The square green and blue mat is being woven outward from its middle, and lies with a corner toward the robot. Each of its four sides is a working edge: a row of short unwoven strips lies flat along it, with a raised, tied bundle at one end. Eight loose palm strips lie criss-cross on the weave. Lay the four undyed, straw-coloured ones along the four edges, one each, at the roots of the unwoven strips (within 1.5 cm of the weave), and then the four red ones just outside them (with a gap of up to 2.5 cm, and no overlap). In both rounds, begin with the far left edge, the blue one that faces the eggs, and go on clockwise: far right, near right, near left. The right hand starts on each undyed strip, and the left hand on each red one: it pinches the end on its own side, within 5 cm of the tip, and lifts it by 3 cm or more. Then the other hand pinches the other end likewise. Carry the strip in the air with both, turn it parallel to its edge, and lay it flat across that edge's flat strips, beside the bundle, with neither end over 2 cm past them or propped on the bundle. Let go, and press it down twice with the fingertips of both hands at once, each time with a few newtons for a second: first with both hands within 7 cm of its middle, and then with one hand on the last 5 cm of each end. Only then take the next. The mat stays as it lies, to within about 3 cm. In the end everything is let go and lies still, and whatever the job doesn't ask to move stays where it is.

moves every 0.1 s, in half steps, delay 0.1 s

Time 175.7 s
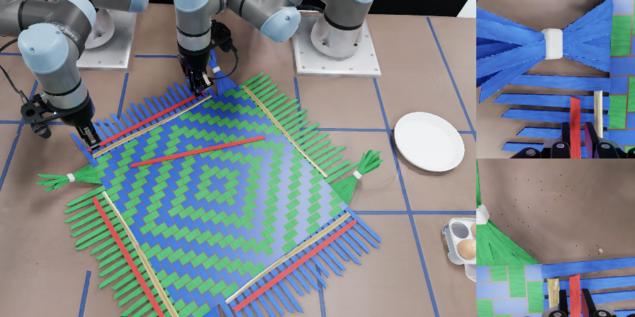C559 R423694370500600497443502582017 L483694414499600499558500418016

R590498567 L418494441
R605508580504498500500 L406506433502500499500
R610516586 L399514428
R592522572 L415520440504500498500
R572526557 L432524452
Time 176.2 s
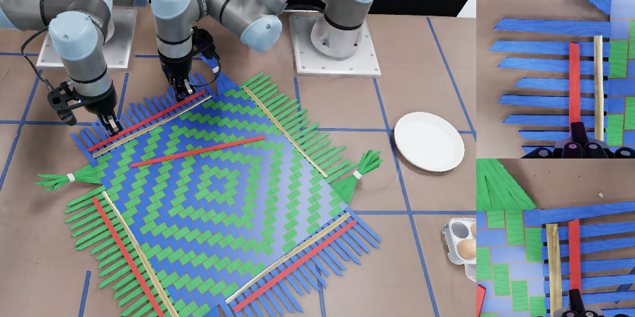C559 R436694379500600498443501582000 L472694406499600499558500418001

R546520538 L457520469
R528516522 L474514481
R515510513 L486506489
R508504507 L491502495
R504502505 L494500496
